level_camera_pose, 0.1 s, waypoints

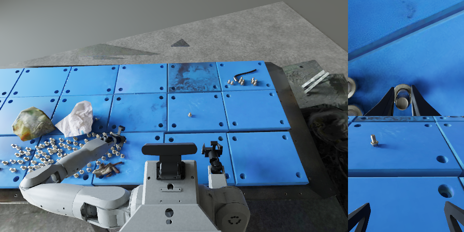R 227 1211 532, 0 40 92, 100 0 0, 89. L -409 1274 611, 22 84 49, 91 0 -41, 20. Camera 1371, -2 84 54, 100 2 0
R557803383500540592600500500089 L398819403522584549591500459020

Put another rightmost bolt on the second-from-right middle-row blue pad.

L398815403522584549591500459005
